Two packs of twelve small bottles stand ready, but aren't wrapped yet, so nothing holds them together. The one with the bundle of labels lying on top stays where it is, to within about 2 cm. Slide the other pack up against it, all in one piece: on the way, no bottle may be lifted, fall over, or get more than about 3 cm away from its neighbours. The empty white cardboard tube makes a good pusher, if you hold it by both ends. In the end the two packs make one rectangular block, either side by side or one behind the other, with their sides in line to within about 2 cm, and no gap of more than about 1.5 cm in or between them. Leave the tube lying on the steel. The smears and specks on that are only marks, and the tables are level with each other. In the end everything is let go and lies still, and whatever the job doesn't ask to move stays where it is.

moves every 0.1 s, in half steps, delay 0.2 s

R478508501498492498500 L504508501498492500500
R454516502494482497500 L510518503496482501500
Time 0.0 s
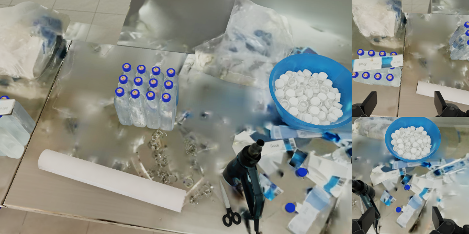C560 R603653310505590544599500489089e568606165 L384650338506588548600499490090e383607186

R426526503489472495500 L515528506494472501500
R408532504487466496500 L517534508492466503500
R406530504488466498500 L513534510492466503500
R404532502486464498500 L512534513492466501500
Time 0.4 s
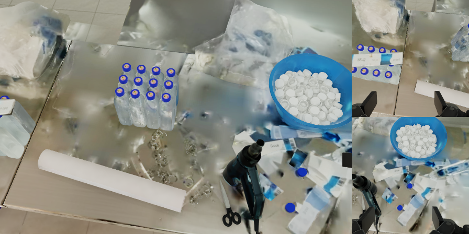C560 R597655310504591542600497497089e571606165 L387653337502589546600499498090e385607187

R402532503486462498500 L514534514492464499500
R404532502486464498500 L514534514492464499500
R402532503484462498500 L516534514492464499500
R400534503484462498500 L518532514492464499500
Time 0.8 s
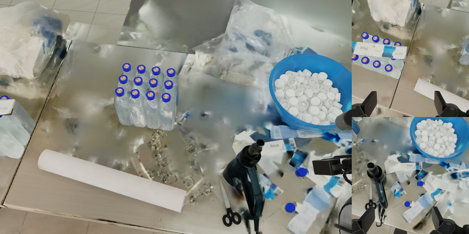C560 R584660311500593537599494514089e577604166 L389658338493591541599501516090e390603190

R402532503484464498500 L518528516494464499500
R400528505484464498500 L518526516494464499500
R398526507484462498500 L520524518494464499500
R401522511484464498500 L520524518492464499500
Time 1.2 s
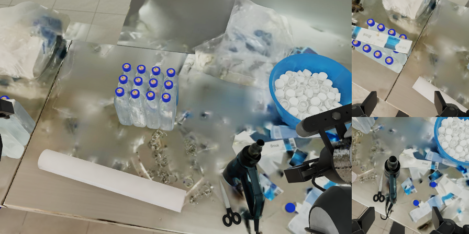C560 R571666310497595530594493532089e582600170 L392665338485592535594502533090e396599194

R399522513484464500500 L520526518492464499500
R397522515484462500500 L522526517490462497500
R399522517486464500500 L522526515490464497500
R395524517486464498500 L522526513488464498500
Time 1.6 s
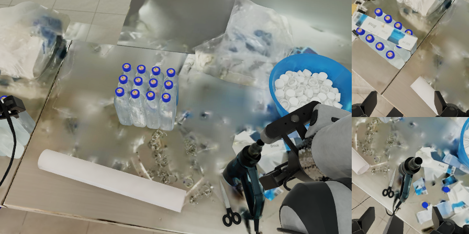C560 R558671310494597522587494549089e586594178 L395670339479593530587504549089e401596200

R393526516486462498500 L524528511488462498500
R395524513484464498500 L523526509488464498500
R393526514484464500500 L525528509488462498500
R393526516484464500500 L526528511488462498500
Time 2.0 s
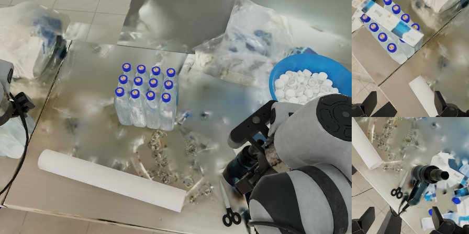C560 R545675311494599515576495564089e587588188 L397675340474594522577507564089e405592208

R395526515484464500500 L526528511488464498500
R393528516484464500500 L528530511487464496500
R391530514484464498500 L528532511487462496500
R393532514484464500500 L527534509487462496500
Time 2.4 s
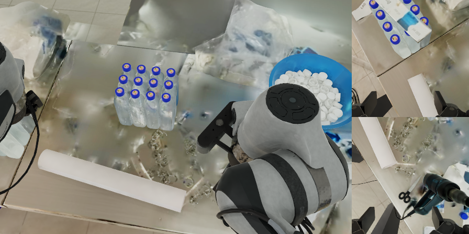C560 R532680311495600507563498577089e585583201 L400680341470595513564510576089e409588217

R397542513484466500500 L527544509488464498500
R401552513486468500500 L527554509488464498500
R405558512486470500500 L525564509488466498500
R425546510488478502500 L519550510490474497500
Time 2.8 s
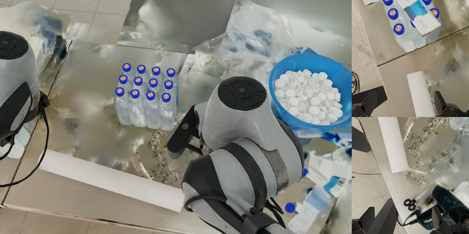C560 R520686312497600500549502587089e580579214 L404687342469595503549513586089e410585226

R435554510490480501500 L516556512492478497500
R443562511492482501500 L512566515496480499500
R443574509492482501500 L510578515496482501500
R453560508494486501500 L506566513498486500500
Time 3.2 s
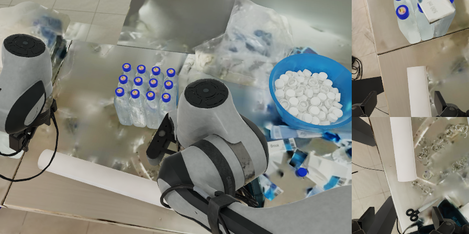C560 R510695312498600494538506592089e574579226 L407696341470595494537517591089e409582237

R461568509494488501500 L504572512498490500500
R469568510496490501500 L500570512498494500500
R475566509498492500500 L497570510
R477560509500492498500 L499566508
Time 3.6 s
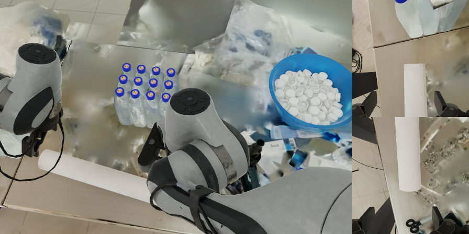C560 R505706312498600491533509594089e569580235 L409707342471595490531519593089e406581248

R481544508500494498500 L499548506500498500500
R485534508 L499540506
R487528508 L497532506
R489524509 L495528507
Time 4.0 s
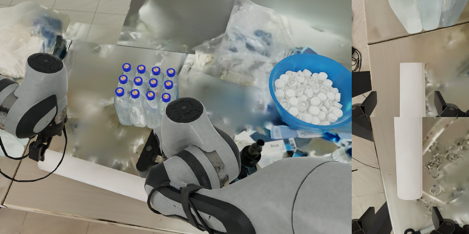C560 R503715312498599489531511594089e566582242 L409716342472595489530520593089e402580257

R491522507 L495526507
R491522507 L495524505
R491520507 L495524505
R493520505 L495524505
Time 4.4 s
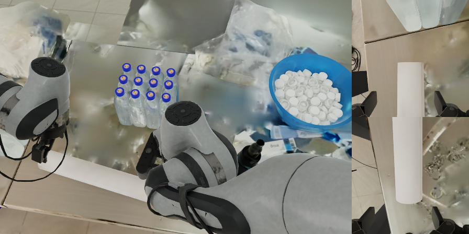C560 R503719313498599489531511594089e565582245 L409719343472595489529520593089e400580261

R493520505 L495522505
R493514505 L497516504
R493510505 L497512504
R495504505 L497506504
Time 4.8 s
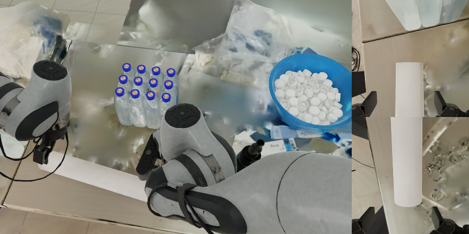C560 R503721313498599489531511595089e564583247 L409722343472595488529520593089e398581264

R495502505 L495504505
R495500505 L495502505
R495500505 L495502505
R492500503 L495502505
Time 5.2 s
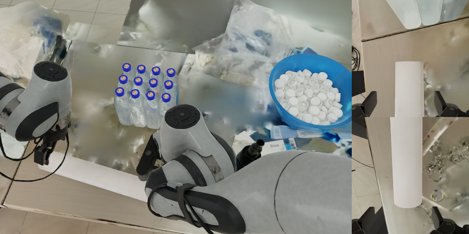C560 R503722313499599489530511595089e564583247 L409723343472595488529520593089e397581265

R494500503 L496502502
R494502503
R496502502
hold
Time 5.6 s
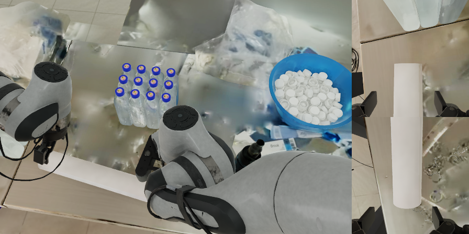C560 R502722313499599490529510595089e563583247 L408723343471595490529519594089e397581266

hold
hold
hold
hold
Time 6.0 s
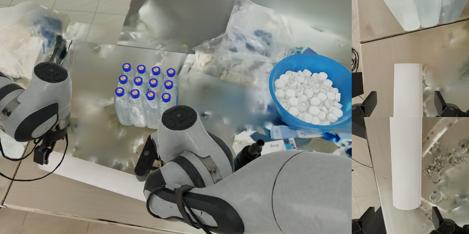C560 R502722313499599490530510595089e563584248 L408723343471595490529519594089e397581266

hold
R500520498 L492520501
R496540497 L486540502
R495568493 L480568499
R496584488 L481582492
R500580486 L485578490495498495500
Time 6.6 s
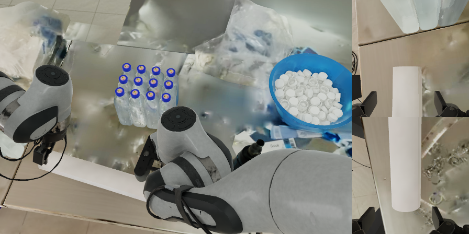C560 R501725314499600490530510595089e562585250 L407725344469595492530518594089e395581268

R504570487 L489570491495498493500
R507556489 L491556493495498495500
R507542491 L492544497
R507528493 L494530499
